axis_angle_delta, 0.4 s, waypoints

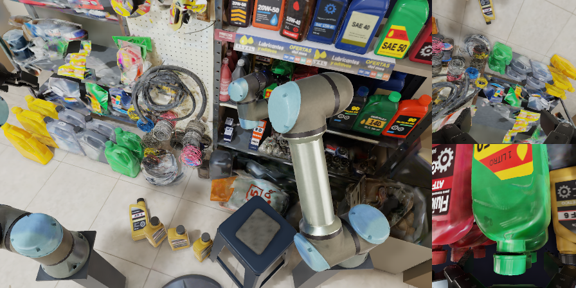R 692 -333 799, 69 -66 -29, 69 72 0, 87. L 372 532 1026, 49 -2 -87, -1 100 -3, 88. Camera -293 -24 1635, 59 -2 -81, -3 -100 0

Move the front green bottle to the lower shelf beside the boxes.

right position: 0.0 0.0 0.0; gripper: 4.8
